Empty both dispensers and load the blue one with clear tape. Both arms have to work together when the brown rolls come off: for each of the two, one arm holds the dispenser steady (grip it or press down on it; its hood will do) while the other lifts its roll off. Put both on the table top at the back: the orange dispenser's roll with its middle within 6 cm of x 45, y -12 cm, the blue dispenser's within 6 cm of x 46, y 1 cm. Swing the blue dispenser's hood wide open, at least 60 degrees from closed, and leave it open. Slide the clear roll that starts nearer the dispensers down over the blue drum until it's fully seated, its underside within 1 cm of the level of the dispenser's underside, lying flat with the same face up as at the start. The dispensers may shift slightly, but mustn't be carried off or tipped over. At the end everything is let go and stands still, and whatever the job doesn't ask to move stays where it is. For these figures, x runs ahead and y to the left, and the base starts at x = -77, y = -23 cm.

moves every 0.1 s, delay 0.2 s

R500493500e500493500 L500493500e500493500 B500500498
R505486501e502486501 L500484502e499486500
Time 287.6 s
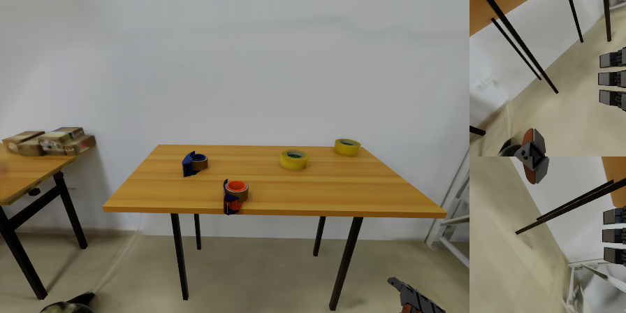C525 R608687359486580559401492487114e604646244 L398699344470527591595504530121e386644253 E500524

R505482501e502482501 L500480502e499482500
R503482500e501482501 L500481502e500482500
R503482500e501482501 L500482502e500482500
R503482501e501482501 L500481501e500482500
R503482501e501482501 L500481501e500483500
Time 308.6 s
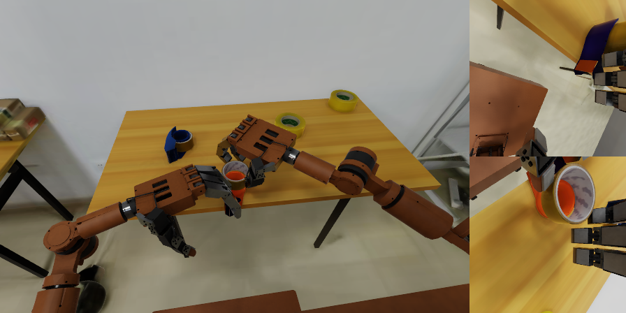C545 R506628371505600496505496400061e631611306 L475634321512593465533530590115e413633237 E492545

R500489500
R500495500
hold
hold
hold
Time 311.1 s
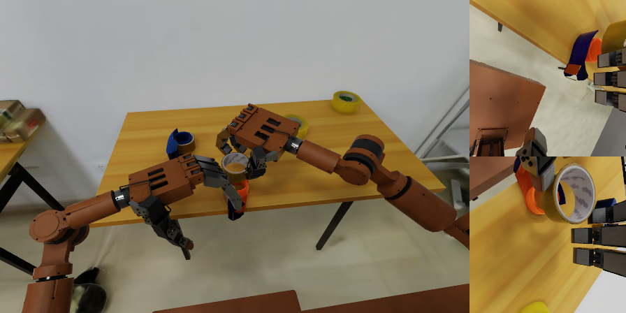C545 R507626366505600496503496400061e630614302 L475628317511592464534531589114e412637239 E492545

B517511500
B517511500
B517511500
B517511500
B517511500
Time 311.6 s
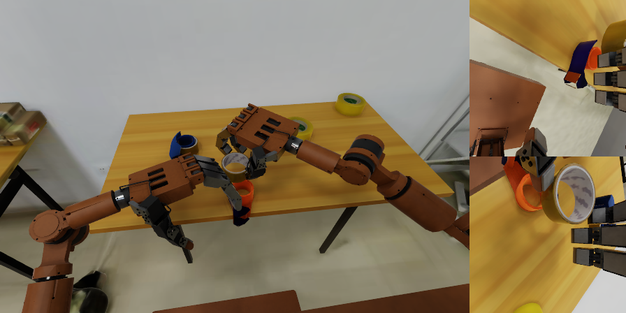C545 R509625365505600496504496400061e632614302 L477627315511592464534531589114e414637237 E492545

B517511500
B517511500
B517511500
B517511500
B517511500
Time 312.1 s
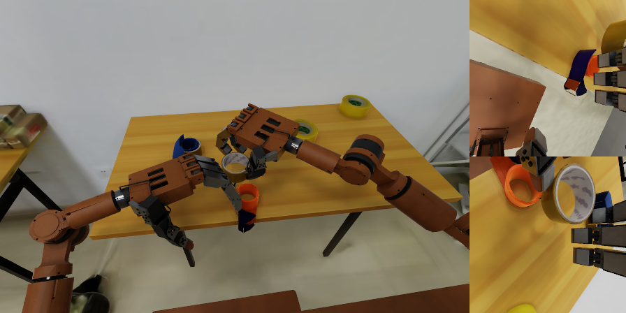C545 R507626367505600496503496400061e631614303 L476628318511593464534531589114e412637240 E492545

B517511500
B517511500
B517511500
B517511500
B517511500
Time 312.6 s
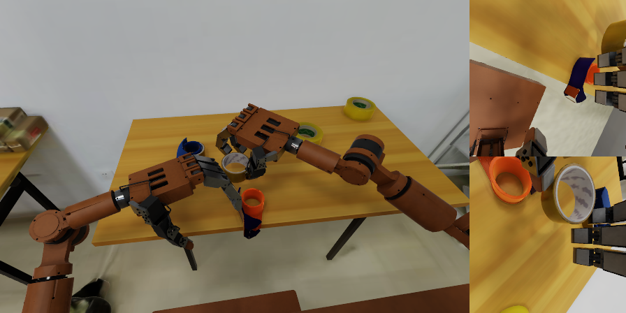C545 R505624370505600496503496400061e628612305 L473626320511593464534531589114e410636242 E492545

B517511500
B517511500
B517511500
B517511500
B517512500
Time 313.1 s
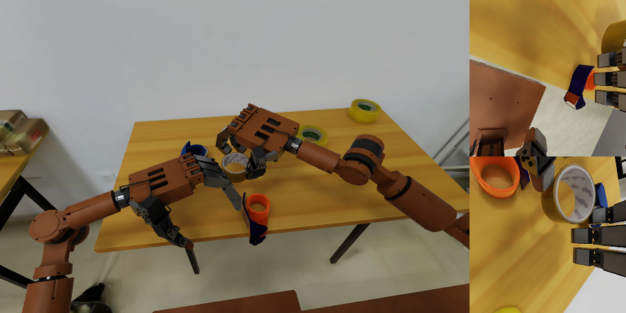C546 R507632367505600496503496400061e630621303 L475634317511593464534531589114e411644239 E492545

B516512500
B516511500
B516511500
B517511500
B517511500
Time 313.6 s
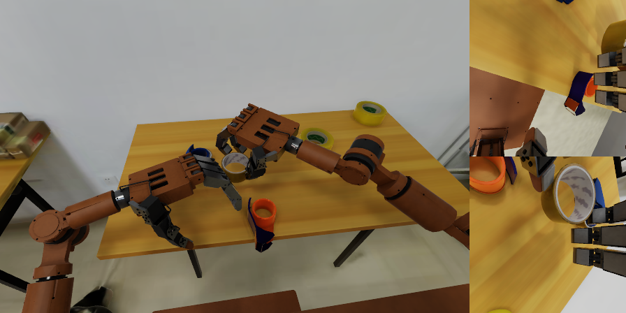C546 R510628363505600496503496400061e634617299 L479631314511593464534531589114e415640236 E492545

B517511500
B517511500
B517511500
B517511500
B517511500
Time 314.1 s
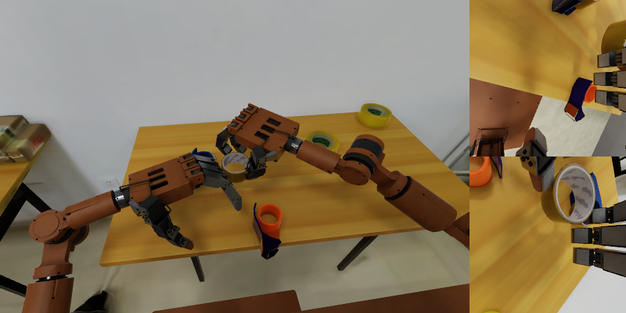C545 R508627368505600496503496400061e631616304 L476629319511593464534531589114e412639241 E492545

B517511500
B517511500
B517511500
B517511500
B517511500
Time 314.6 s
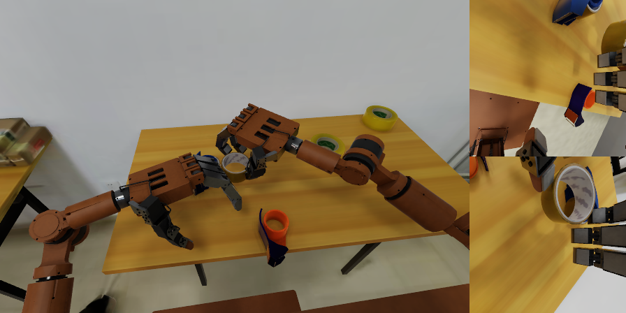C546 R506627365505600496502496400061e628616299 L473629316511593464536531588114e408639239 E492545

B517511500
B517511500
B517511500
B517511500
B517511500
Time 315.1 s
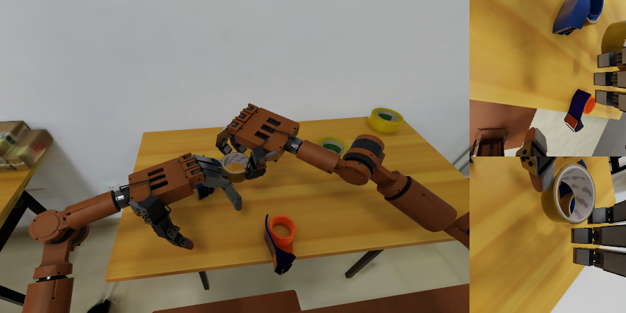C545 R506627366505600496502496400061e629616301 L474629317511593464535531588114e410639240 E492545

B517511500
B517511500
B517511500
B516511500
B516511500
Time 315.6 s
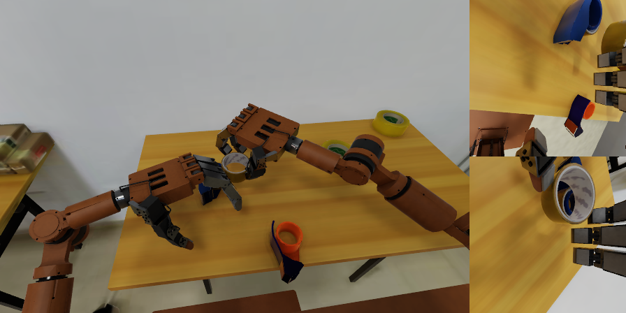C545 R510625365505600496504496400061e633614302 L478627315512593464533531589114e415637237 E492545

B516511500
B517511500
B517511500
B517511500
B517511500
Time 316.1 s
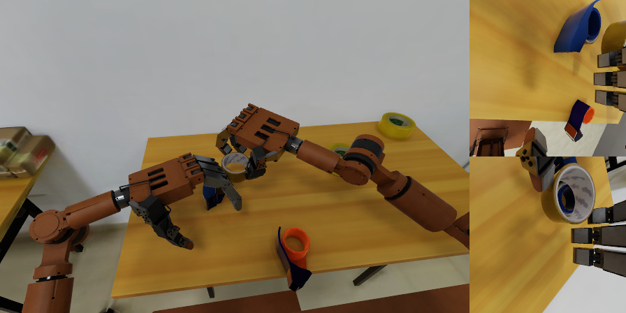C545 R508626367505600496503496400061e631615303 L476628317511593464534531589114e412638239 E492545

B513509500
B509506500
B505504500
hold
hold
